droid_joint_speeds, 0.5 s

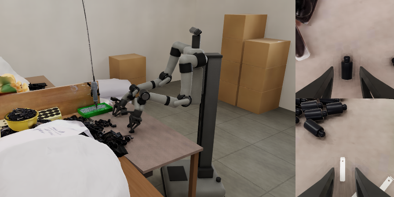R joints -13 -3 -23 -74 -3 39 -13, 632 24 22, 59 39 -71, 56 -83 0, 29. L joints 5 8 13 -115 10 88 2, 500 294 41, 36 6 -93, 18 -98 0, 37. Torso joints 645. Base. Camera 475 1868 822, -5 -94 -34, -100 5 0

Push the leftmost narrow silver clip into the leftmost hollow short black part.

[0.01, 0.02, 0.00, 0.00, 0.00, -0.03, 0.00, 0.77, 0.02, 0.00, 0.00, 0.03, 0.01, -0.08, 0.00, 0.59, 0.000, 0.000, 0.000, 0.000]
